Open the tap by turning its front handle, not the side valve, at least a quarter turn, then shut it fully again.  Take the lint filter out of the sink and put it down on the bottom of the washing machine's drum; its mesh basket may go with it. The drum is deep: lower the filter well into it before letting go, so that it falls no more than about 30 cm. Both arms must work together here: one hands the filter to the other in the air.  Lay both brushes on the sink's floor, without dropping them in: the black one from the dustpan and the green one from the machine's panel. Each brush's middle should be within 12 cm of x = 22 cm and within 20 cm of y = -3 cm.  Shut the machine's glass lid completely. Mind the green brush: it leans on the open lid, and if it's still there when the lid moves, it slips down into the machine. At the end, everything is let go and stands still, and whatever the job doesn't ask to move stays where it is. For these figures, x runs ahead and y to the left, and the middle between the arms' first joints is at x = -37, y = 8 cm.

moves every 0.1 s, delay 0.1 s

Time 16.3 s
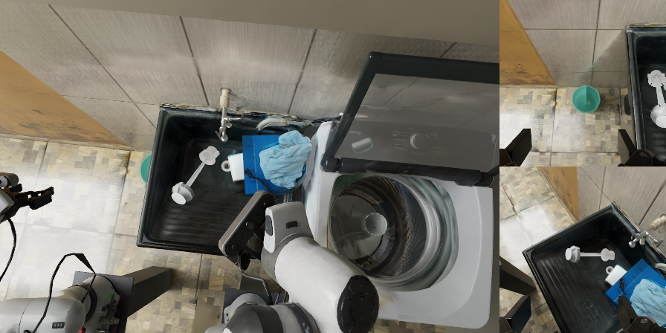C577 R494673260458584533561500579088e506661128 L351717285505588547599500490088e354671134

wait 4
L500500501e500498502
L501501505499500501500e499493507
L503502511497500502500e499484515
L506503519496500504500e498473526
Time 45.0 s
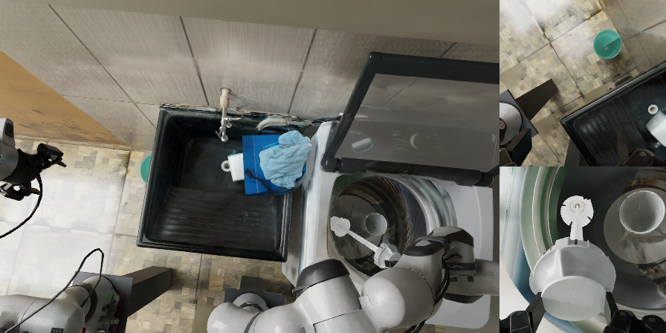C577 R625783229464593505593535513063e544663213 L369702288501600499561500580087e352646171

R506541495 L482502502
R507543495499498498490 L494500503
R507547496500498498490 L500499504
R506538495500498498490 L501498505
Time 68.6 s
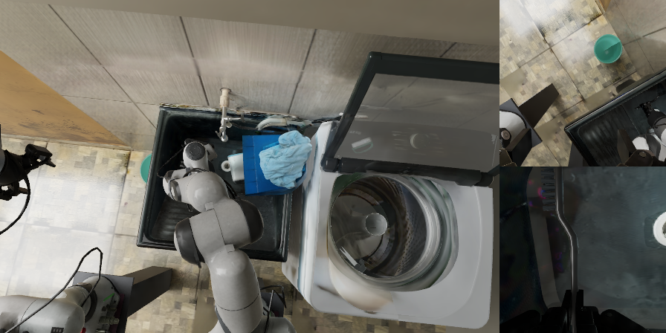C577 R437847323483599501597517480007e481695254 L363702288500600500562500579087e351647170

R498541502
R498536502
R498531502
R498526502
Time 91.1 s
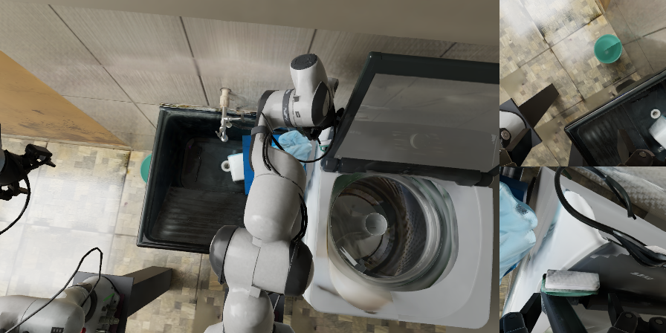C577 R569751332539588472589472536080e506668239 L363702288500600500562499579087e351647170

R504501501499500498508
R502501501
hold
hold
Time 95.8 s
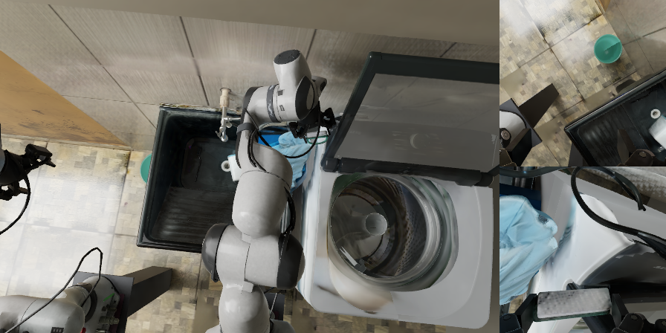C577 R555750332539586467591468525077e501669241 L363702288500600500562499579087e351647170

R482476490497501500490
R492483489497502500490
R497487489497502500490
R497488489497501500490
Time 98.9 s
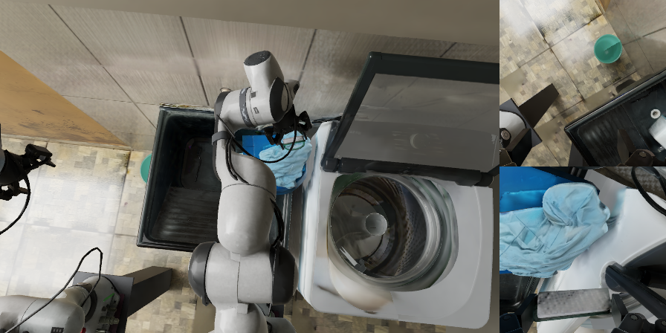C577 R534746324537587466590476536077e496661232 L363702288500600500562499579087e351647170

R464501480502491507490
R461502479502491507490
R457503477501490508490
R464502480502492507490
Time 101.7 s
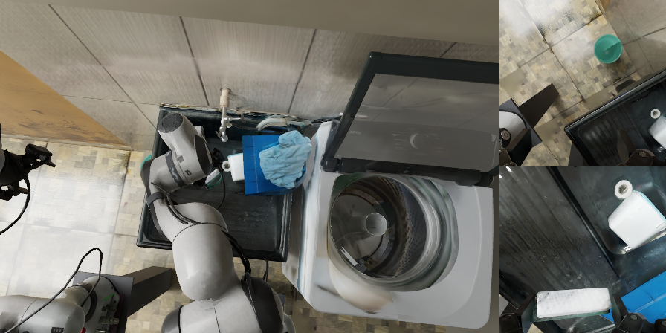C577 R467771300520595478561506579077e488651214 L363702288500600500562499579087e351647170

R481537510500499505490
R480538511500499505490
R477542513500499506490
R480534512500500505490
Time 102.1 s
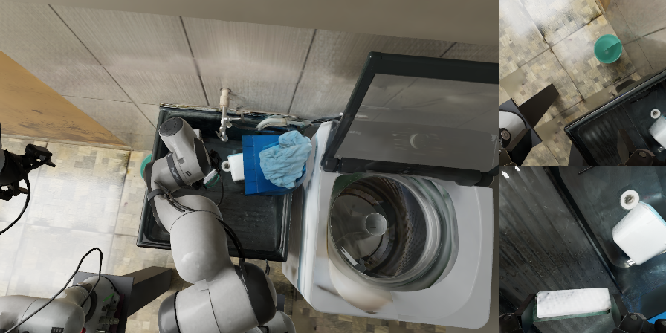C577 R464781301519596478558507581077e485654219 L363702288500600500562499579087e351647170

R481536514500500505490
R480537516500500505490
R479542518500499505490
R482534516500500505490
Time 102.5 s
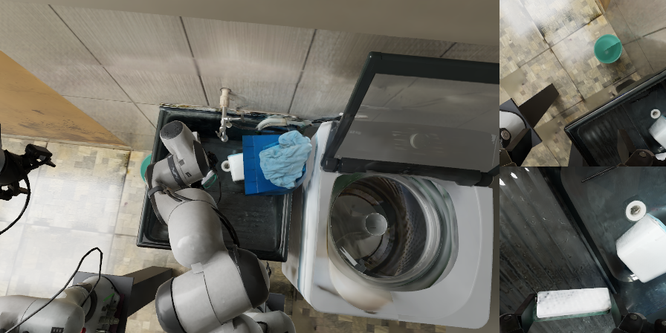C577 R460793303517596478556509583077e482659226 L363702288500600500562499579087e351647170

R484537517500500504490
R485539519500501504490
R485543521500501504490
R487536519500501504490
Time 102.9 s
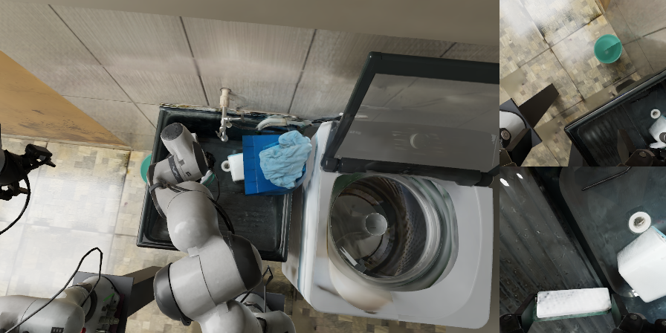C577 R457804306517596478554510584077e479665232 L363702288500600500562499579087e351647170

R488539520500501504490
R490541522501502504490
R491545524501502504490
R492537520501502504490
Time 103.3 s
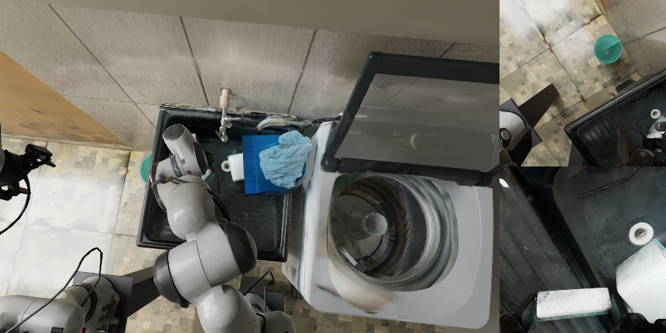C577 R456815309516596478552511584077e476672239 L363702288500600500562499579087e351647170

R494539521500502503490
R494541523500502503490
R495545526500503503490
R495537523501503503490
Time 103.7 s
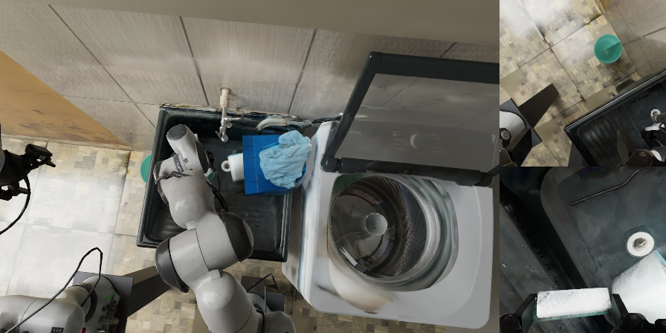C577 R455826313516596477552511585077e475681245 L363702288500600500562499579087e351647170

R496540523501503503490
R496542523501502503490
R496546525501502503490
R496538522501502503490
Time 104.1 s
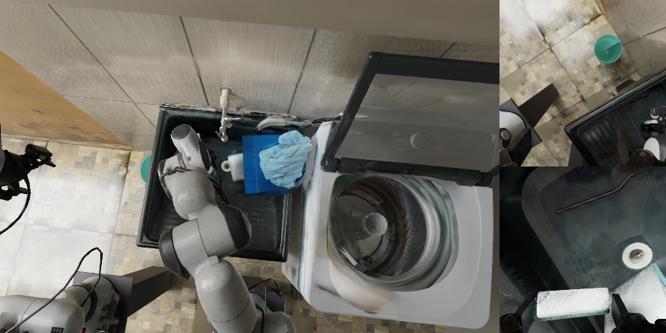C577 R456837317516596478552511585077e474690250 L363702288500600500562499579087e351647170

R496541523501503503490
R497541522501503503490
R496540522501502503490
R496537521501502503490
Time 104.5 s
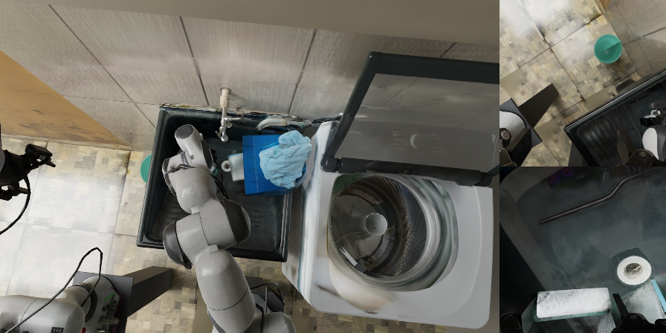C577 R456847320516596477552511584077e473700254 L363702288500600500562499579087e351647170

R496533517501502503490
R496528514501502503490
R496523511501502503490
R496519510501502502490
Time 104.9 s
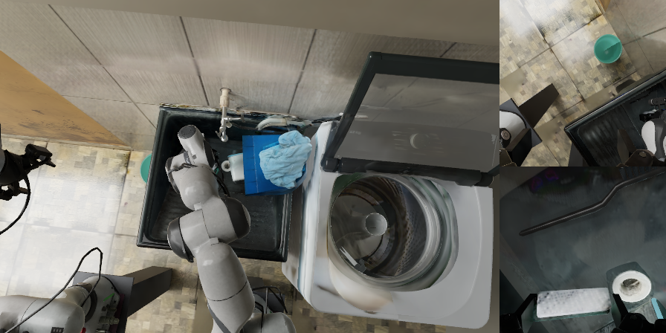C577 R456856323515596477552512584077e473708256 L363702288500600500562499579087e351647170

R496516509501502502490
R496513508501502502490
R496512507501502502490
R497512506501502502490
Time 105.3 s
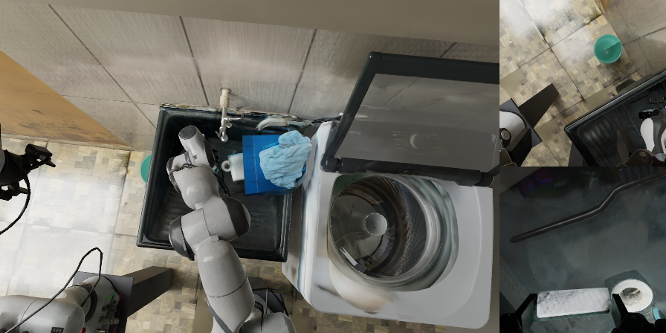C577 R456859323515596477552512584077e473712257 L363702288500600500562499579087e351647170

R497513506501502502490
R497511506501502502490
R497509506501502502490
R497507506501502502490
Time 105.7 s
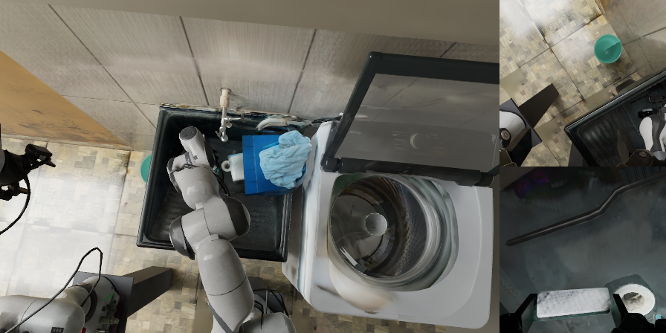C577 R456861323515596477552512584077e473714257 L363702288500600500562499579087e351647170

R498505506501502502490
R498504506501502502490
R498503505501502502490
R499503503
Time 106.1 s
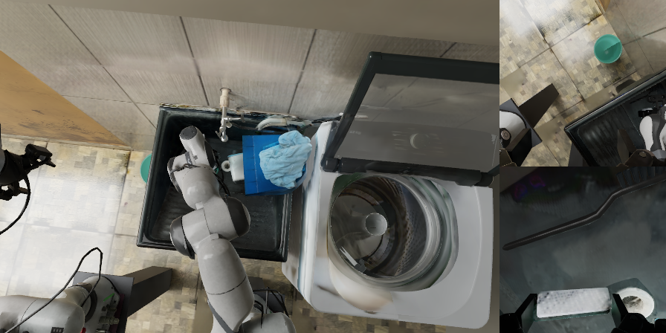C577 R455862324514596478553512584077e473715257 L363702288500600500562499579087e351647170

R500502501
hold
hold
hold
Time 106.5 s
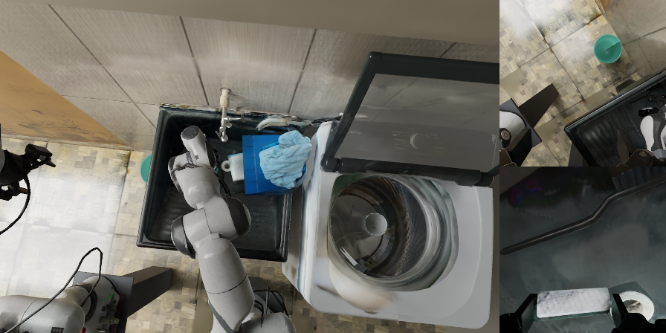C577 R455863325513597478554512583077e474716257 L363702288500600500562499579087e351647170

R501499500500500500514
R501499500500500500511
R501499500500500500511
R501499500500500499507
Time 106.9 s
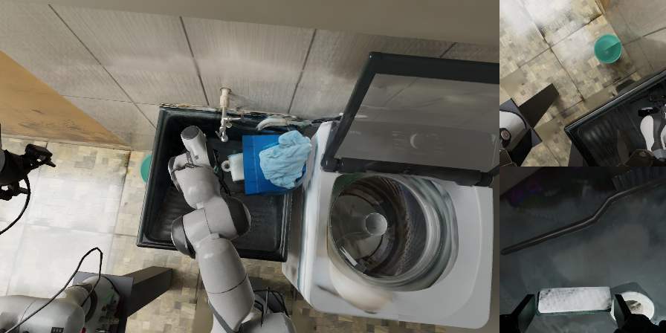C577 R455863325513597478554512583085e474716257 L363702288500600500562499579087e351647170

hold
hold
hold
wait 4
R500476498
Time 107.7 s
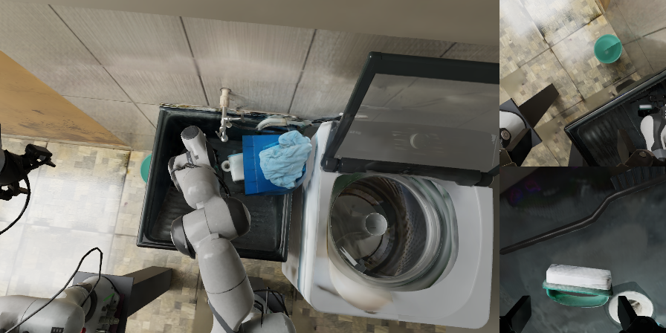C577 R455862325513597478554512584088e473714257 L363702288500600500562499579087e351647170

R500452497
R500430492
R502414483
R504431479
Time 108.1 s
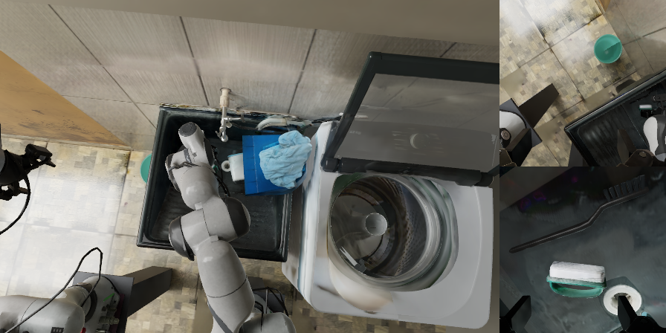C577 R454850328512597480553510584088e474707255 L363702288500600500562499579087e351647170

R505431471
R506432466
R506428460
R505421457
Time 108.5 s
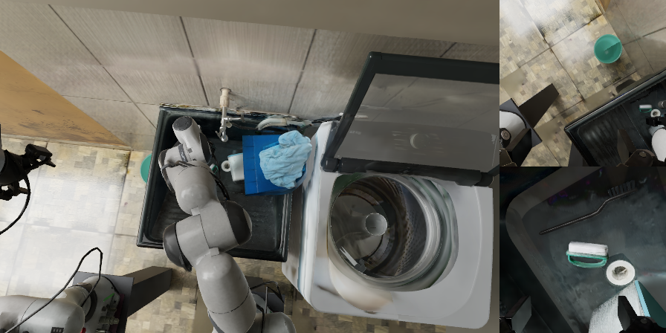C577 R453831324513597480553511584088e475690250 L363702288500600500562499579087e351647170

R505439463
R505438459
R506438455
R506432451
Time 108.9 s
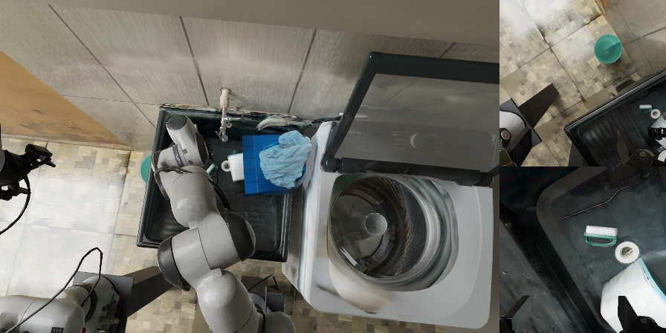C577 R454814317513597479553511584088e477675241 L363702288500600500562499579087e351647170

R506425449
R505442459499501500467
R505441458499501500467
R506440456499501499469
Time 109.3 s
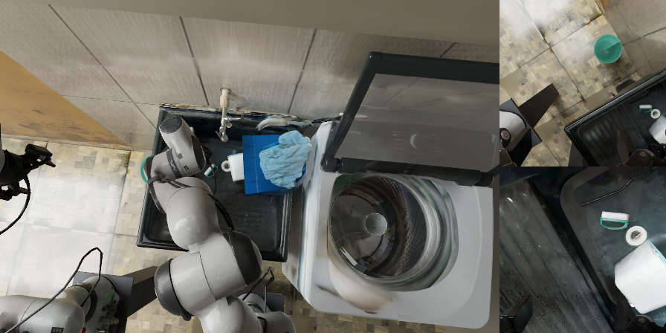C577 R454797309513597478553512584081e480663231 L363702288500600500562499579087e351647170

R505434453499501499479
R504427452500501499489
R503423451
R504423450
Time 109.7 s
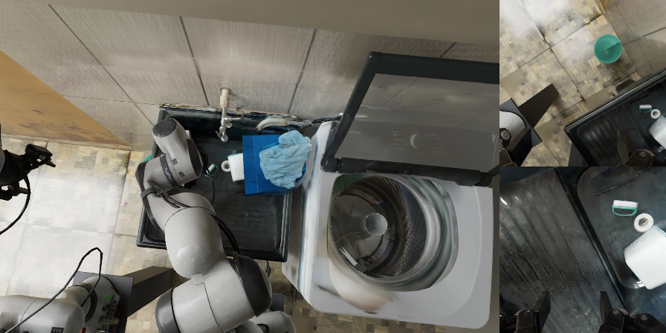C577 R454777298513597477553512584055e485653217 L363702288500600500562499579087e351647170

R504445461
R505468472
R505488482
R504500488
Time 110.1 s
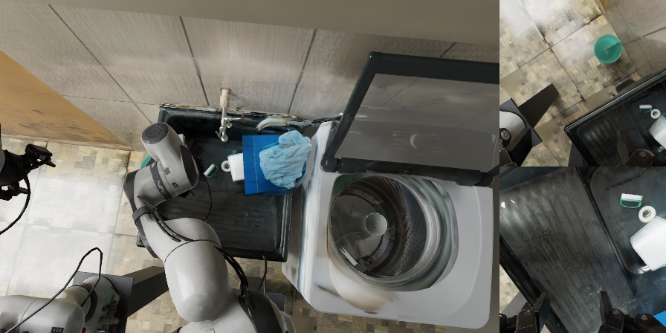C577 R454762291513597479553512584055e489647206 L363702288500600500562499579087e351647170

R503503491
R502501493
R501499496
R501498498
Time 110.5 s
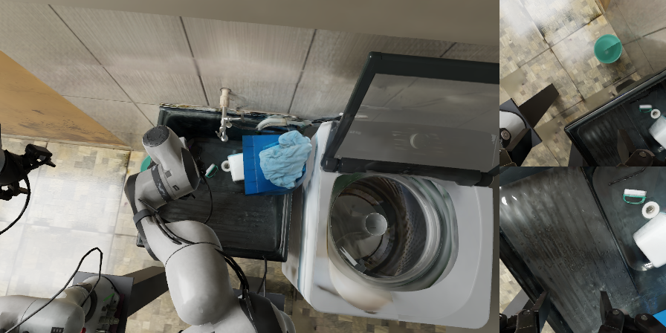C577 R455764289513597477554512583055e489647205 L363702288500600500562499579087e351647170

R501497499
R502497499
R502498500
R501498500
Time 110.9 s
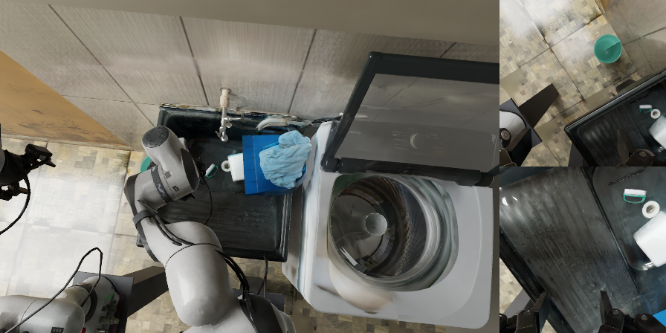C577 R455763289513597478554512583055e490646204 L363702288500600500562499579087e351647170

R501499500
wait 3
R503501501500499499500e500500501
R509500505500496498500e499501503
R520499511500493495500e499502506
R534498519500489491500e498503510
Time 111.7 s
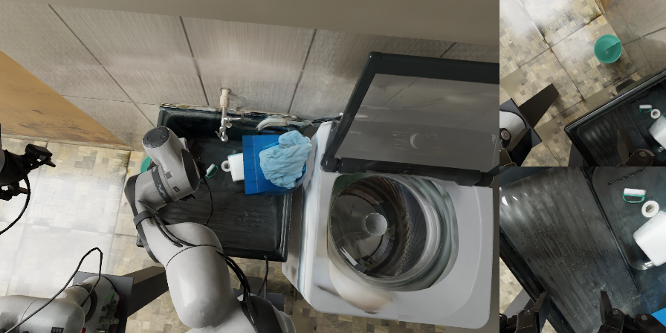C577 R456763289514597478553511584055e490646204 L363702288500600500562499579087e351647170

R548496527500485487500e498505514
R560493536499482483500e496507520
R569489544497480480500e495509525
R577485550496478476500e494512531
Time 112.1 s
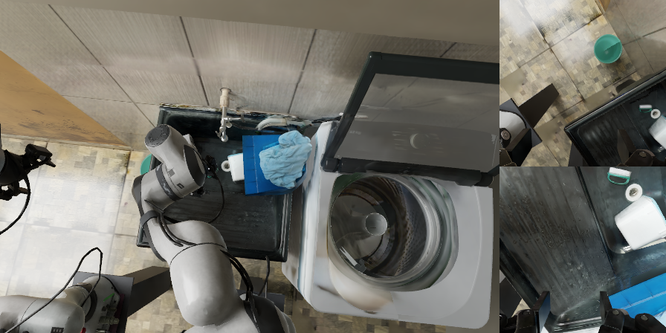C577 R473760295532593482541503591055e490647205 L363702288500600500562499579087e351647170

R585480556494477473500e493514534
R590473560492477470500e493516536
R594464562491478468500e493517538
R595455563489480466500e493519538
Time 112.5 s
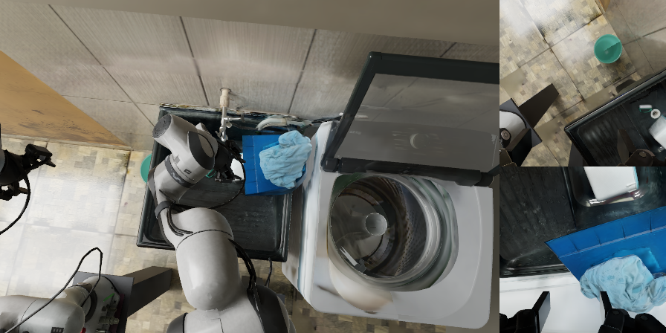C577 R501752308560579489520499598055e490649211 L363702288500600500562499579087e351647170

R594446563488482464500e494520538
R591437562487484463500e494521538
R584430560486486462500e495522538
R577424556486489461500e495523537
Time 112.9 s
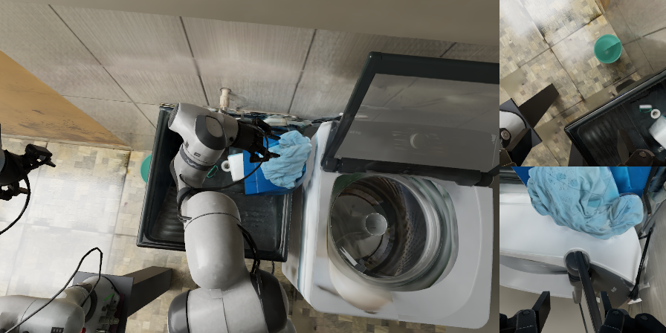C577 R531733323586551494503506600055e490653219 L363702288500600500562499579087e351647170

R567421552486492461500e495523536
R556420548486494462500e496523535
R545421544487497464500e496523533
R535424540488498467500e496523531
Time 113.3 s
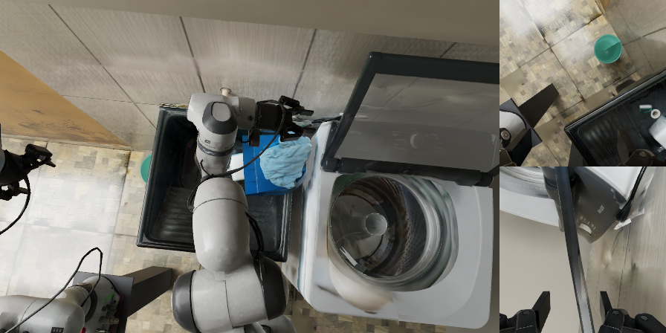C577 R551709335599514497500518598055e491656225 L363702288500600500562499579087e351647170

R526430535489500470500e496522529
R517438531490501473500e497521526
R509448526492502476500e497520524
R503460523494502481500e496518521
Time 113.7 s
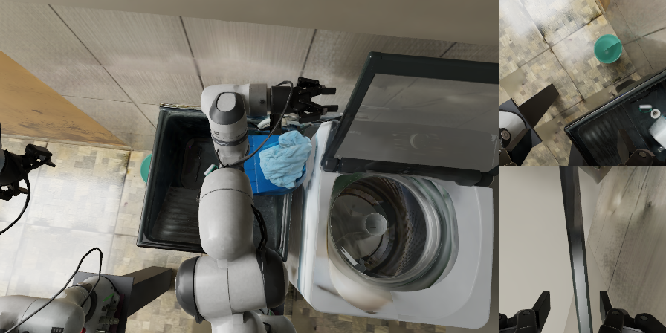C577 R560688341599487497506525597055e491660230 L363702288500600500562499579087e351647170

R499474519495501486500e496515518
R496486516496501491500e495513514
R494493513497500494500
R494496512498500495500
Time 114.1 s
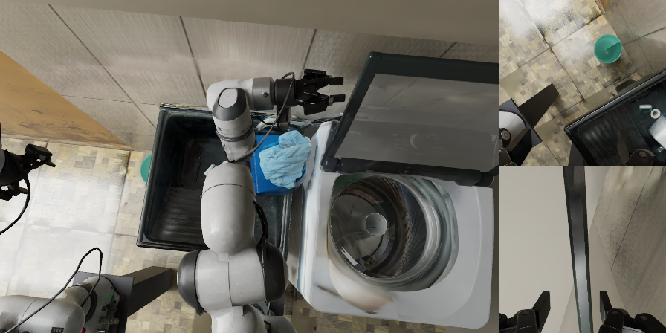C577 R562683343598479497509527596055e492661232 L363702288500600500562499579087e351647170

R494496511498500495500
R494497511498500496500
R494497510498500496500
R494498509499500497500
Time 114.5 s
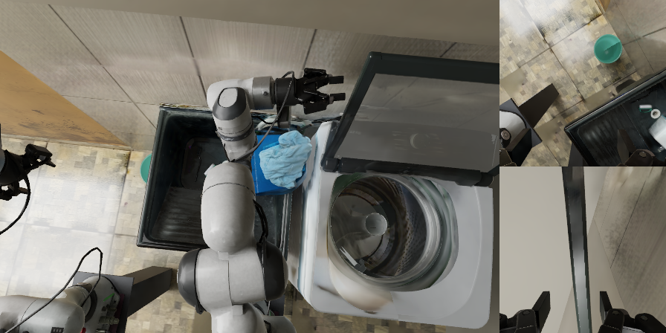C577 R561682344597477497509528596055e491662233 L363702288500600500562499579087e351647170

R495499506
R496499504
R498499501
hold
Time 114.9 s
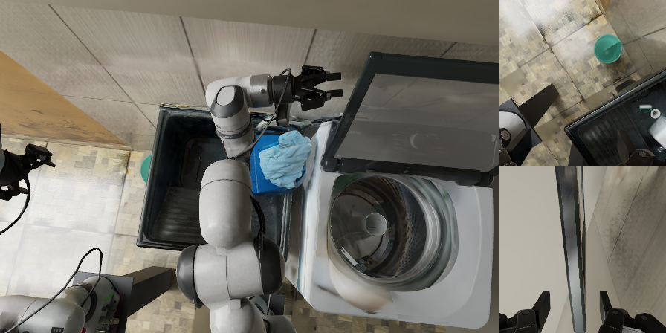C577 R560682346597475497510528595055e490664235 L363702288500600500562499579087e351647170

R501499499
R501499498
R501500498
hold
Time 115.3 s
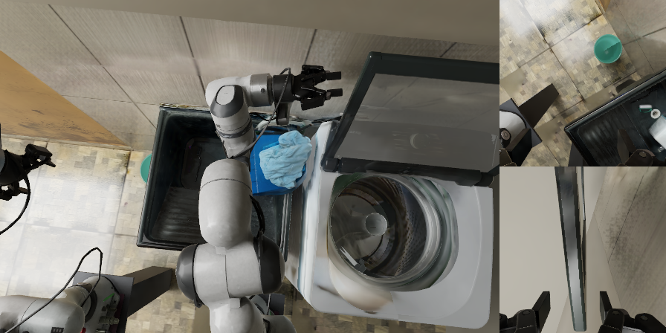C577 R560682346597475497510528595055e491664235 L363702288500600500562499579087e351647170

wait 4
R512498499
R523495498
R533493499
R539492501
R536493503
R531494503
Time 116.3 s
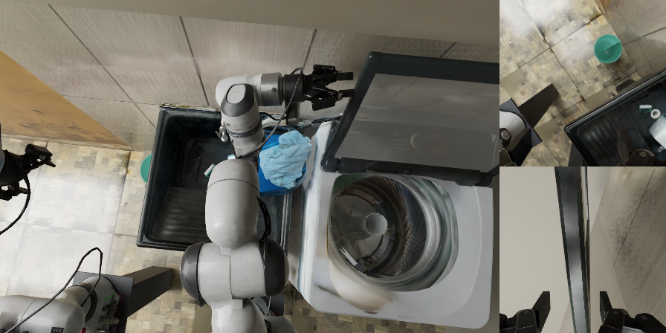C577 R568679345597474495512527595055e493663235 L363702288500600500562499579087e351647170

R519496504499497501460
R509499505499497501460
R503501505498497501460
R500502506499497501460
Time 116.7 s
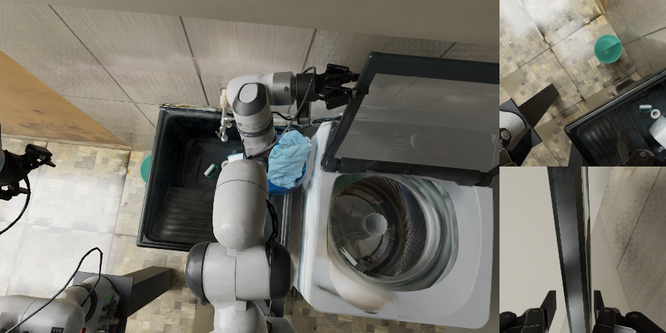C577 R574678344596474495513527595037e495663234 L363702288500600500562499579087e351647170

R500502505499497501467
R500501501499499501477
R500501501499499500477
R500501501500499500477
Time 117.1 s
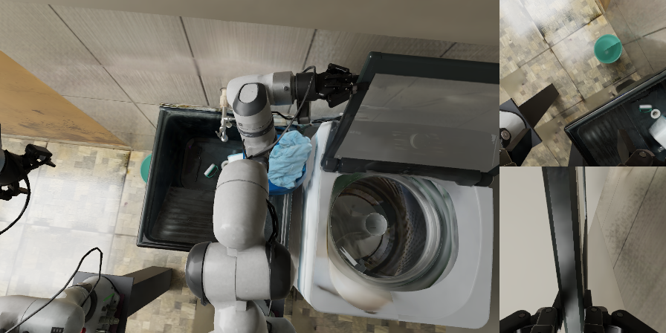C577 R574678345597475496511529595023e495663234 L363702288500600500562499579087e351647170

hold
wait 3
R499497490504499500490
R498494479507499500490
R496491464512500499490
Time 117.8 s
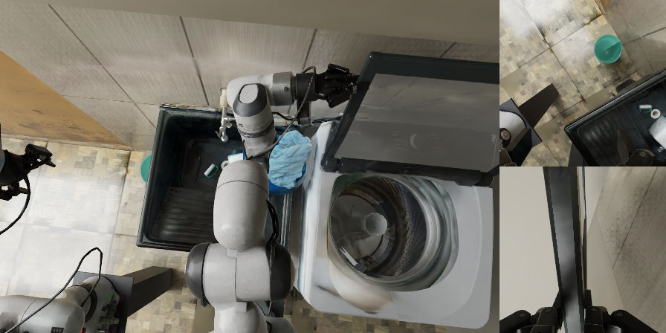C577 R574678345597475497510529595022e495662233 L363702288500600500562499579087e351647170

R495488449515501499490
R493485437518502498490
R494487441516503498490
R493489438516503498490
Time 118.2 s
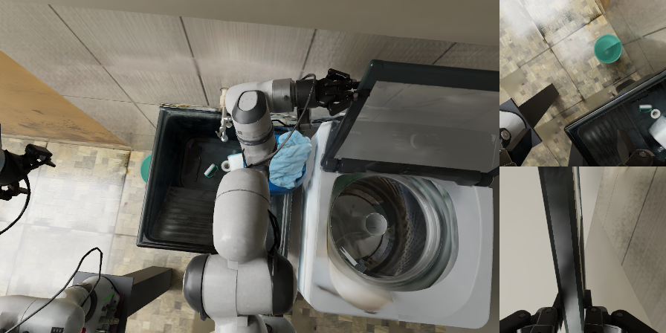C577 R574675337597475497508517598022e496657226 L363702288500600500562499579087e351647170

R493491436517503498490
R493493432518503498490
R494495442515503499490
R493498441516503499490
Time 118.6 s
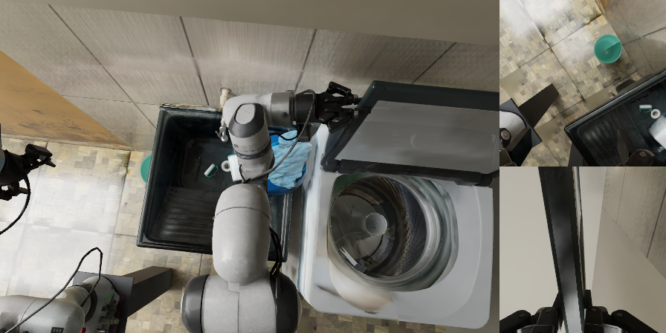C577 R572673325596474494508504600022e496651218 L363702288500600500562499579087e351647170

R493500439516503499490
R493501435518504498490
R494502444515504499490
R493505443515503499490
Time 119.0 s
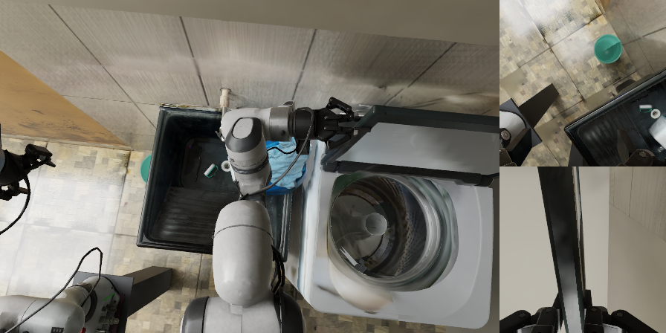C577 R571673312596473490508491599022e498648209 L363702288500600500562499579087e351647170

R493508441515503499490
R492510437517503499490
R493509447514503500490
R493512447514503500490
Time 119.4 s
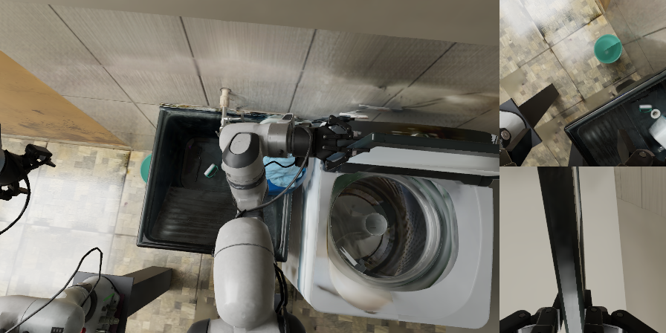C577 R570674300596474487507479597022e499645201 L363702288500600500562499579087e351647170

R493514446515503500490
R493517442516503500490
R494515452513503500490
R494518452513503500490
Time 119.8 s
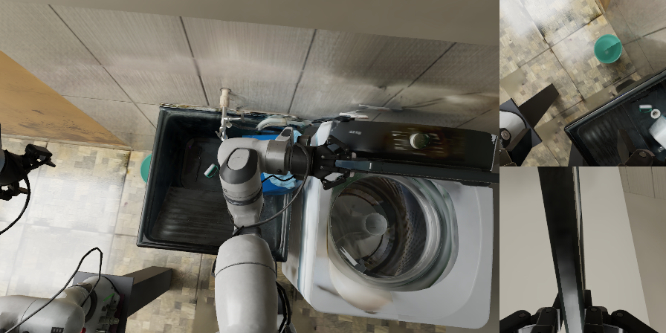C577 R569676289595474484507468594022e501643194 L363702288500600500562499579087e351647170

R493520451514503500490
R493523448516503500490
R494520457513503501490
R494523458513503501490
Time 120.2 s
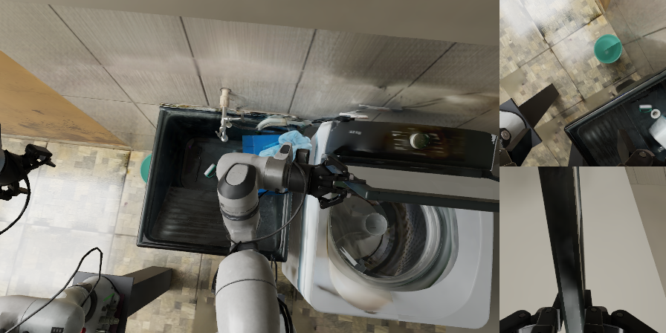C577 R567681276595475480507454589022e502643186 L363702288500600500562499579087e351647170

R494525458513503501490
R493528455515503501490
R494524464512502501490
R494526464512502501490
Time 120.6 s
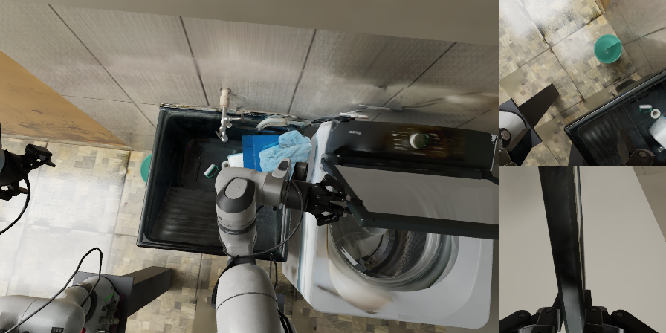C577 R566687264594477477506443582022e504642181 L363702288500600500562499579087e351647170

R494529464512502501490
R494532462514502501490
R495526471511502501490
R495528472511502501490
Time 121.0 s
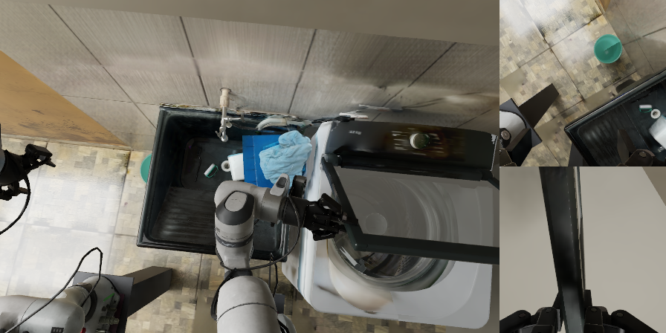C577 R565695254594479474505433574022e505643177 L363702288500600500562499579087e351647170

R495530472511502501490
R494534470513502501490
R495527477510502501490
R495528479510501501490
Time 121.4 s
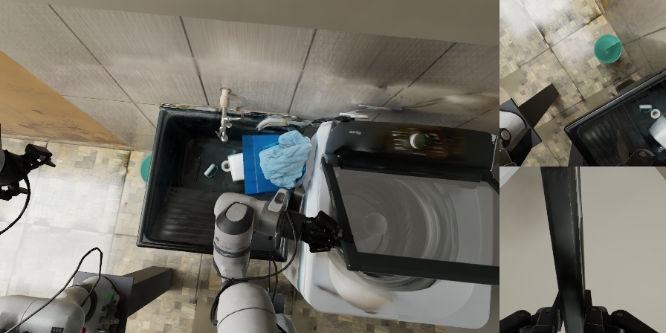C577 R564704244594481471505424565022e505643175 L363702288500600500562500579087e351647170

R495530480512501501490
R495534478513501501490
R495526484511501501490
R495527486511501501490
